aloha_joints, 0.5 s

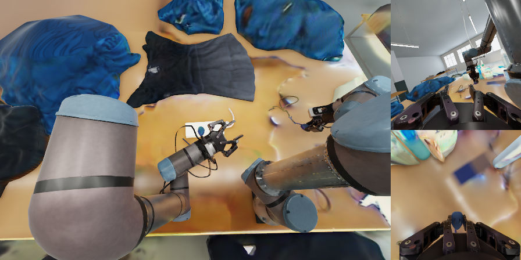R joints 38 -87 124 -125 -90 -106, 369 -610 90, -2 4 -100, -82 57 4, 33. L joints 4 -58 134 -256 -65 -159, 291 -177 253, 50 -86 -1, -81 -47 -34, 58. Camera 77 -8 764, 38 -2 -92, -2 -100 1
[0.076, -1.013, 2.344, -4.465, -1.127, -2.784, 0.66, 0.670, -1.511, 2.170, -2.190, -1.576, -1.854, 0.38]

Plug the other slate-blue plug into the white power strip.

[0.076, -1.013, 2.344, -4.465, -1.127, -2.784, 0.66, 0.803, -1.493, 1.860, -1.298, -1.411, -1.109, 0.00]
